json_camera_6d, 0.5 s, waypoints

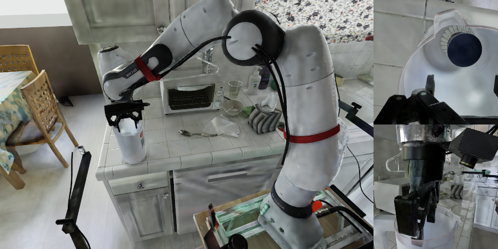R -260 18 856, -1 78 63, -94 21 -27, 66. Camera 925, 0 -78 -63
{"arm": {"position": [-0.260, 0.018, 0.856], "rotation": [0.345, 0.594, -0.726, -0.939, 0.213, -0.272], "gripper": 0.066}}

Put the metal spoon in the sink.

{"arm": {"position": [-0.243, -0.039, 0.815], "rotation": [0.388, 0.577, -0.719, -0.922, 0.243, -0.302], "gripper": 0.066}}
